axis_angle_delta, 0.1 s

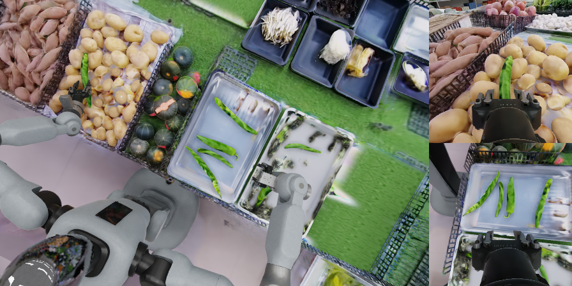R 424 -401 184, 2 30 -95, 99 10 5, 51. L 453 540 41, 67 44 -60, 51 -86 -4, 52. Camera 392 -215 1354, 6 2 -100, 44 -90 0

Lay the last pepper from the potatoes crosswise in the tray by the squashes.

right position: 0.0 0.0 0.0; gripper: 5.1
left position: 0.3 0.1 -0.4; rotation: 0.10 -0.99 -0.04 0.1; gripper: 5.2
